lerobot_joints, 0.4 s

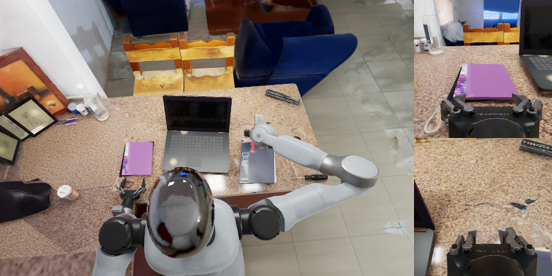R joints -141 -19 89 119 132 -22 54, 492 -318 50, 52 -5 -86, -10 -99 0, 43. L joints 142 -76 -51 -139 -24 -1 4, 288 295 41, 94 -6 -34, -7 -100 0, 90. Camera -92 -48 1133, 47 -3 -88, -8 -100 -1
{"right_j1.pos": -141.1, "right_j2.pos": -18.9, "right_j3.pos": 88.6, "right_j4.pos": 119.1, "right_j5.pos": 131.8, "right_j6.pos": -21.6, "right_j7.pos": 53.6, "right_grip.pos": 42, "left_j1.pos": 142.3, "left_j2.pos": -76.1, "left_j3.pos": -50.9, "left_j4.pos": -138.9, "left_j5.pos": -23.8, "left_j6.pos": -1.5, "left_j7.pos": 4.0, "left_grip.pos": 88}

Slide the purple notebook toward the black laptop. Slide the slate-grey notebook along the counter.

{"right_j1.pos": -143.7, "right_j2.pos": -19.4, "right_j3.pos": 87.3, "right_j4.pos": 119.0, "right_j5.pos": 128.9, "right_j6.pos": -18.8, "right_j7.pos": 52.1, "right_grip.pos": 42, "left_j1.pos": 139.8, "left_j2.pos": -73.9, "left_j3.pos": -48.0, "left_j4.pos": -135.3, "left_j5.pos": -23.0, "left_j6.pos": -2.9, "left_j7.pos": 2.0, "left_grip.pos": 88}
